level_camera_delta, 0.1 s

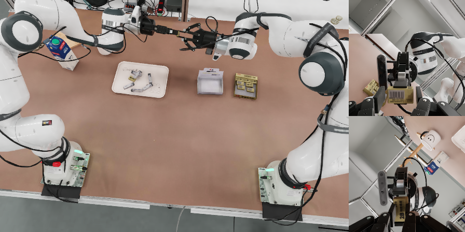R 42 785 778, -97 0 25, -18 71 -68, 20. L 25 782 784, 97 0 -24, -16 -71 -68, 52. Camera 1085, 2 91 41, 100 -2 0

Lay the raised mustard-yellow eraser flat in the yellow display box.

R504499500500500500481 L497500501500500500499
